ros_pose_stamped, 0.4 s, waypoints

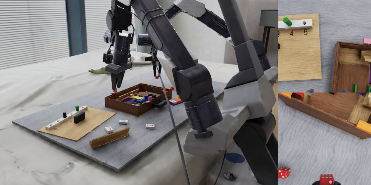R 402 -177 93, -6 11 -99, 92 39 -1, 14. L 375 173 130, 18 2 -98, 12 -99 0, 29. Camera -256 941 436, 54 -78 -32, -82 -57 0
right_pose: {position: {x: 0.4020, y: -0.1766, z: 0.0933}, orientation: {x: -0.550, y: -0.833, z: -0.028, w: 0.053}}
right_gripper: {position: 0.0139}
left_pose: {position: {x: 0.3750, y: 0.1728, z: 0.1300}, orientation: {x: -0.994, y: -0.059, z: -0.090, w: 0.006}}
left_gripper: {position: 0.0290}

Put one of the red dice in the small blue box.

right_pose: {position: {x: 0.3503, y: -0.0164, z: 0.1013}, orientation: {x: -0.682, y: -0.728, z: -0.045, w: 0.048}}
right_gripper: {position: 0.0000}
left_pose: {position: {x: 0.3749, y: 0.1727, z: 0.1300}, orientation: {x: -0.994, y: -0.059, z: -0.090, w: 0.006}}
left_gripper: {position: 0.0293}
